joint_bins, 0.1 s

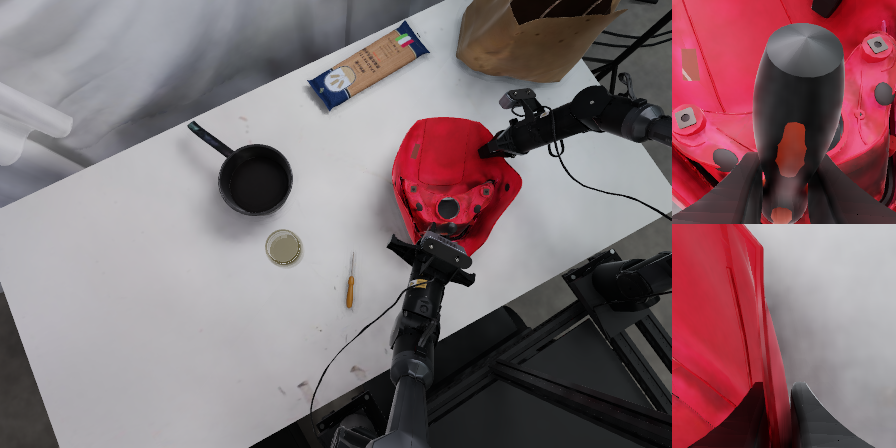R joints -5 105 -54 48 41 -32, 356 -222 71, 25 46 -85, -8 -87 -49, 8. L joints -54 93 -33 -1 -24 8, 255 -16 138, 54 -67 -51, -81 -58 -11, 19. Camera 233 214 896, 17 -9 -98, -49 -87 0

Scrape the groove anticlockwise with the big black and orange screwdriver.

128 128 128 128 128 128 0 127 128 126 126 133 130 0
